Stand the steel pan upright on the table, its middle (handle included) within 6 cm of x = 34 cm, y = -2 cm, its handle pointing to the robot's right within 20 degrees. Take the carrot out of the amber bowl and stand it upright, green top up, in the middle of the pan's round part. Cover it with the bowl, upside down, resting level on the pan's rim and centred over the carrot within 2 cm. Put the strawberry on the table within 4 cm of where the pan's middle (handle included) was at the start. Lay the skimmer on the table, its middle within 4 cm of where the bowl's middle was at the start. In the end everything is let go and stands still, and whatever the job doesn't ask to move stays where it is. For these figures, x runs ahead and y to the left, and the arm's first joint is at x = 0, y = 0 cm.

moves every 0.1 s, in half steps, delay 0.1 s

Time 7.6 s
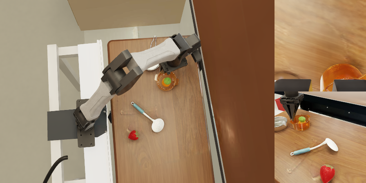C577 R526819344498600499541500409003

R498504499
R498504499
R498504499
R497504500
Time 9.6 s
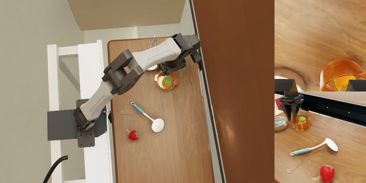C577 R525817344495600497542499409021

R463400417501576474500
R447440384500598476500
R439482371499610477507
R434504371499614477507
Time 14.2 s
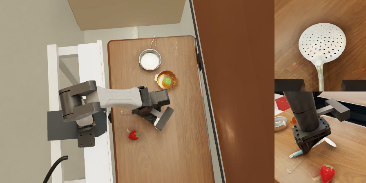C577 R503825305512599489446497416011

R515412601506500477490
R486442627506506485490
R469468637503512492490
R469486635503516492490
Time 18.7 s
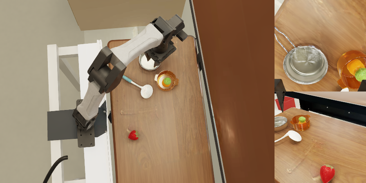C577 R517806351503600497573495431035

R563508535506428502500
R538506522506456499505
R522502513506474499505
R515498513507484497500
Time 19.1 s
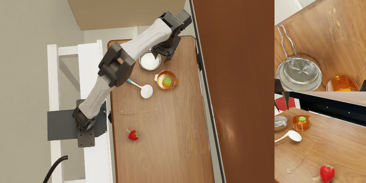C577 R524809355500600497591498459039

R516498516507488497500
R505510506502492501500
R494522498498492506500
R494518498499494504500
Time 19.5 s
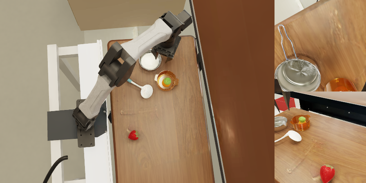C577 R525810355500600498592499461040

R492512497499494504500
R496508499500494503500
R497504500500494503500
R497504500500494503500
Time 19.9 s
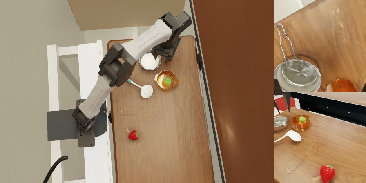C577 R525811354500600497592499461040

R499504502500494503500
R497504500500494503500
hold
hold
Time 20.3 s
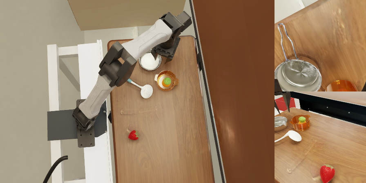C577 R525812355499600498593500463040

hold
hold
R495528497
R492554494
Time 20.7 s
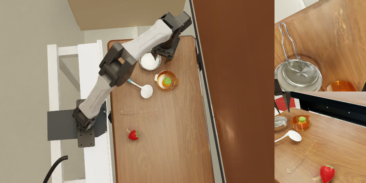C577 R525812355499600498593500464040

R493556495
R498544499
R505526506
R507516507
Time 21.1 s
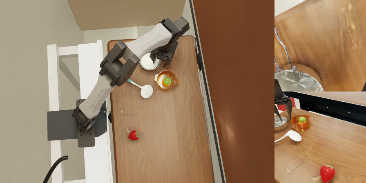C577 R524822354498600497593501464040

R504508505
R504502505
R504498505
R504498505
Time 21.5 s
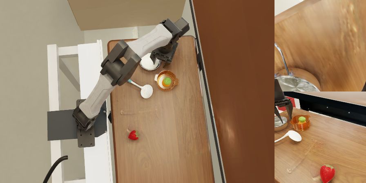C577 R524823354498600497593501464040

R505498503
R505498503
R502498504
R503498502
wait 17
R502498501501500498460
R500498500501500498460
R498498499500500500475
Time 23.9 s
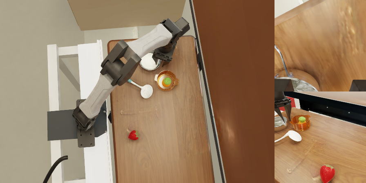C577 R525823355498600498593501464015

R497498498500500500494
R497498498500500500495
R497498498500500500495
R506454502503510495495
R518410505509520491495
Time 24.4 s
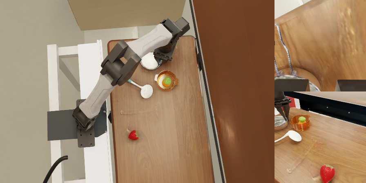C577 R525823355499600498593501464006

R520380499511554488495
R522368496512586486495
R510378472511610488495
R504392459510620490495
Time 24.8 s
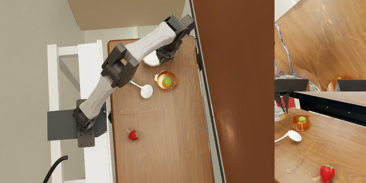C577 R526810352498600498581500441006

R489422439506624495495
R476448427502626501495
R474466423502626501495
R480476427503626500495
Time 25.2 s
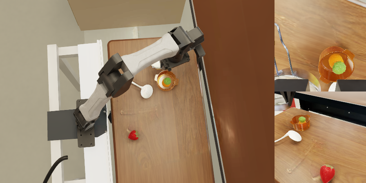C577 R525800341499600500532500405006

R485480431502624497495
R486480429502624497495
R487488428502624497495
R487494428502624497495
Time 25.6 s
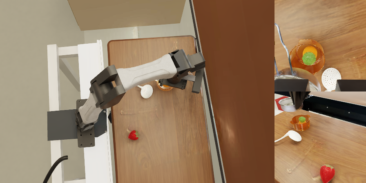C577 R523799328498600500470500405006

R486504426502624497495
R487510428502624497495
R489520429501624498495
R489530429503624500495
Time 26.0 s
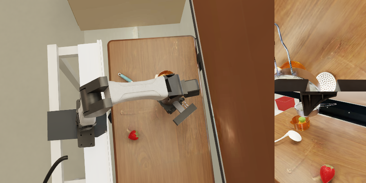C577 R521801314500600501419501441006

R491550440503624500495
R491564450503622500495
R490572473502592504495
R488574489501564508495
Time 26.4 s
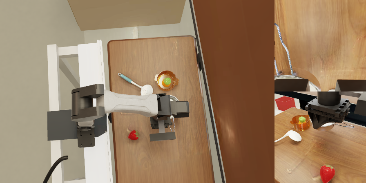C577 R520812304502600502400502498006

R491556499500536507495
R490546500500520507495
R486536502500510507495
R486530502498504506495
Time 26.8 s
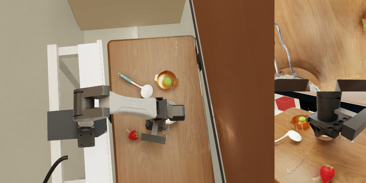C577 R521819304501600501401501517006

R486526500498504506495
R486526500498502506495
R486522500498502506495
R486520500
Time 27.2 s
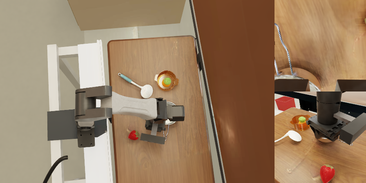C577 R521822304501600501402501519006

R484518498
R486516500
R486514500
R486514500
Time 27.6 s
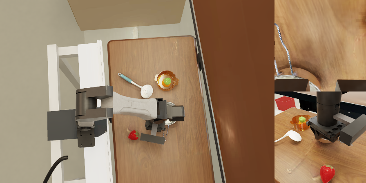C577 R521822304501600501402501519006

R487514498
R488512499
R493506500
R493506500
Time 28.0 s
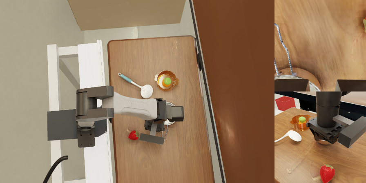C577 R520823304500600501402500519006

R494504501
R494504501
R494504501
R494504501
R496504499
R496502499
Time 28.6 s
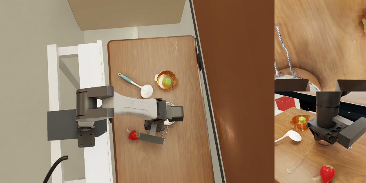C577 R520823304500600501402499520006

R496502499
R496502499
R496502499
R496502499
R496502499
R496502499
R497502500
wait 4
R498502499500500500519
R498502499500500500519
R497502500500500500516
R513488502
R519486501501500491500
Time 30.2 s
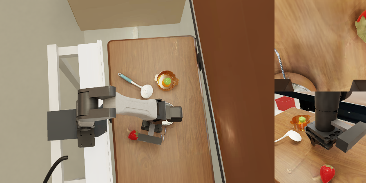C577 R517826303496600501402496520025

R517486500501500491500
R517486500502500494500
R516486502502500494500
R530444502502500487500
R543404501502500480500
R535378464501474478500
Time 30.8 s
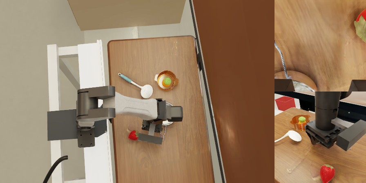C577 R518823303496600501402496520024

R518374429497450483500
R470400400494418491512
R431424393493394493512
R386454408496386499517
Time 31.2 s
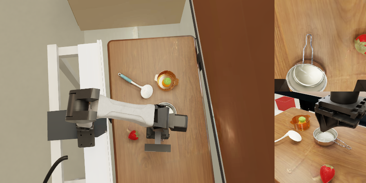C577 R518805293502600501400502498034

R363472423497384505510
R383492447497412505517
R408508464498440506510
R451516480500464503517
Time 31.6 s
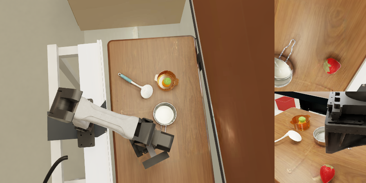C577 R501799280503600500412502453057

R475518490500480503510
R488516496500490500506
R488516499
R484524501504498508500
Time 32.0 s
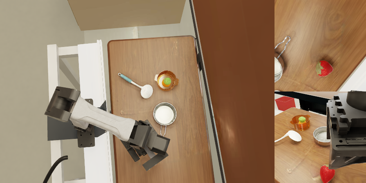C577 R498800278503600499418502443071

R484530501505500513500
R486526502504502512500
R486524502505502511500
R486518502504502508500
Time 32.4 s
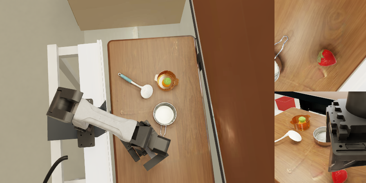C577 R498802278501600500419501442070

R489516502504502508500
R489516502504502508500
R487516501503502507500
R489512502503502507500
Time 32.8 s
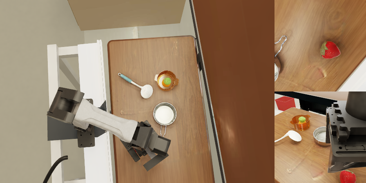C577 R498803278500600500418500442070

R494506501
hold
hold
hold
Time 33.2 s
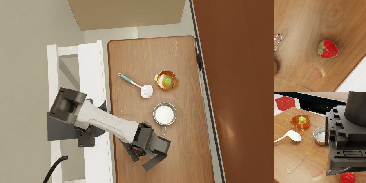C577 R497805278498600501418499443070

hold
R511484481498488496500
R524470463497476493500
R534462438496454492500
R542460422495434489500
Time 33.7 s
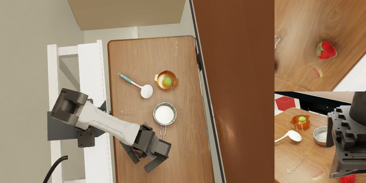C577 R497803276497600502421499438070

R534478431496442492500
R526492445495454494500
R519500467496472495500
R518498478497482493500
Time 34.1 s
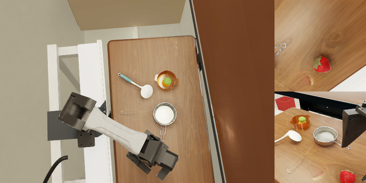C577 R501802267498600501438499422070

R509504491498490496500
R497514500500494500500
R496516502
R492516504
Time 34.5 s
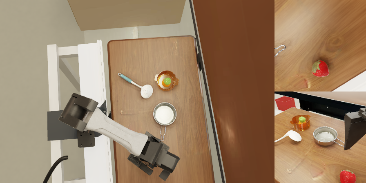C577 R501803265499600500442500419070

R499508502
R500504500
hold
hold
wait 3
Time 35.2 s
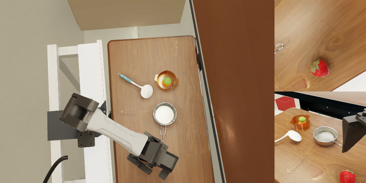C577 R500804265498600501442500418070

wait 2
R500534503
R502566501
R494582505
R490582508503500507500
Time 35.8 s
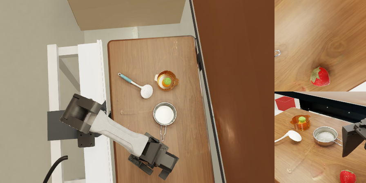C577 R501811265500600500443500418070

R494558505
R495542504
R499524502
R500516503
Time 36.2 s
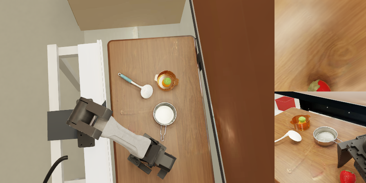C577 R500822265498600501443499418070

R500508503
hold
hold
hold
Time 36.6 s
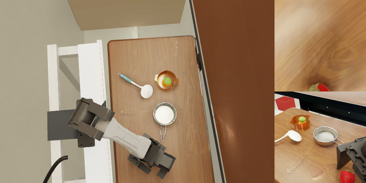C577 R500824266497600501443499418070

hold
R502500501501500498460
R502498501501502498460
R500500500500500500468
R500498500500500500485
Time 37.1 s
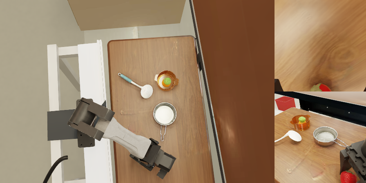C577 R500824266498600501443500418037

R500498500500500500487
R500498500500500500488
R500498500500500500488
R517466507497496493490
R531432515494492488490
R543416557493474485490
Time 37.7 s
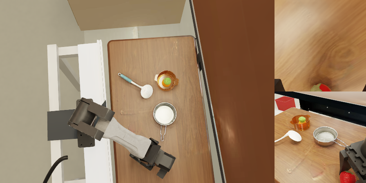C577 R499823267495600502444499417036

R559410590493460478490
R555420627497448480490
R546430643499446484490
R541444651500442490490
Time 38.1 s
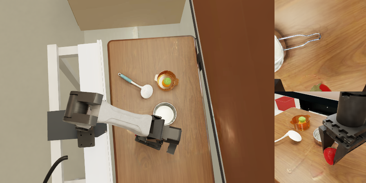C577 R503813281498600500464499407036

R541452654500440493490
R540456658502438494490
R538464659501436496490
R535468659503434495490
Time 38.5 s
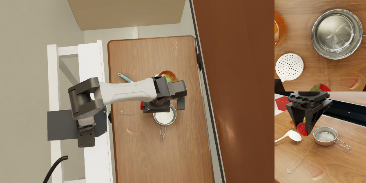C577 R507806310498600499507499400036

R536470660505434493490
R535478659505430493490
R532484662503428495490
R531500661503428495490
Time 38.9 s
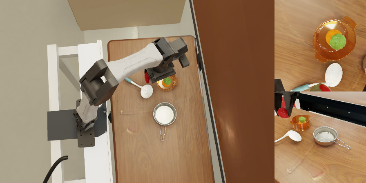C577 R511803338498600498544499410036

R532512660503430495490
R526540636503434495490
R522562618505440496490
R517564576504456498490
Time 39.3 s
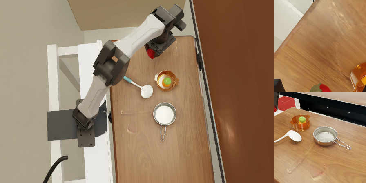C577 R514808363499600498573499432036

R517556549505472496490
R506542519503484500490
R497538500499492502490
R490538490494494505490
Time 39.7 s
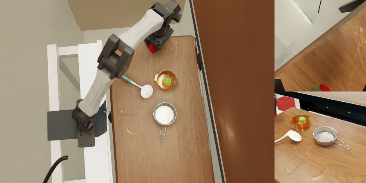C577 R516818370501600500582499443036

R490534490494496505490
R506526487499500502490
R518520481499504502490
R513516482
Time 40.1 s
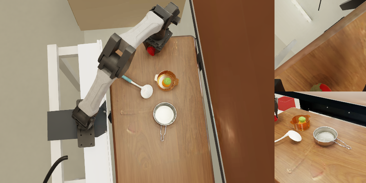C577 R515822369499600498583499444036

R514512488
R506512492
R502512497
R502512497
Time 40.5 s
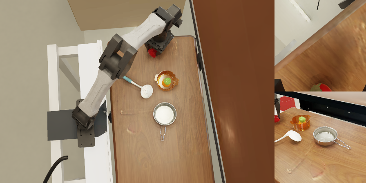C577 R517823367499600498582499442036

R502510497
R502510497
R502508497
R502504497
hold
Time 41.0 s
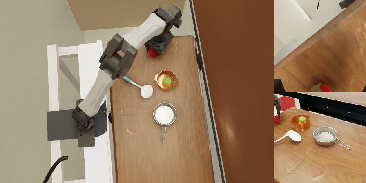C577 R516824367498600497582500443036

hold
hold
hold
hold
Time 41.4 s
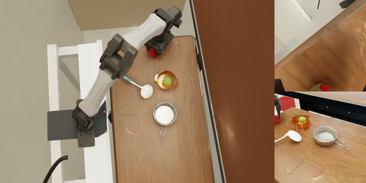C577 R517824367498600497582500443036

hold
R501502498500500500522
R500502500500500500522
R500502500500500500516
R496498502
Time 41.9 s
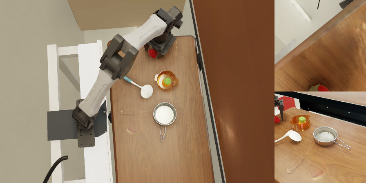C577 R517824367498600498582500443059

R498496503
R498496503
R498496503
R505450511506500495500
R512404518511500491500
R524360500514494488500
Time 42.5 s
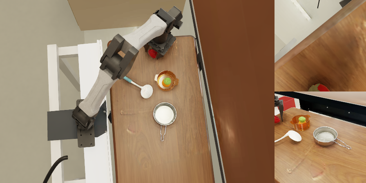C577 R516823366496600496582501443058

R539328486517490483500
R552348429514482488500
R565380384511478488500
R573418358510476490493
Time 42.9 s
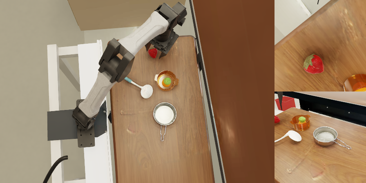C577 R519806359497600496584501446058

R566444351505474493493
R550466394503476492500
R540478433505478489500
R522480472506484487495
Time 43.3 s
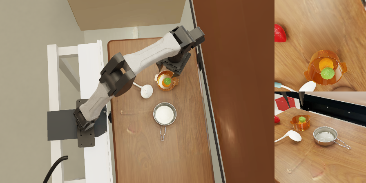C577 R530801336497600497588501452050

R509478491507488490495
R503474500507494490500
R502472501507496490500
R500488500503498495500
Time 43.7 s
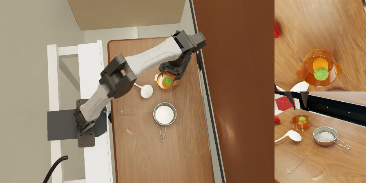C577 R532804334498600497590501457045

R500504500501498498500
hold
R502496501
R502492501
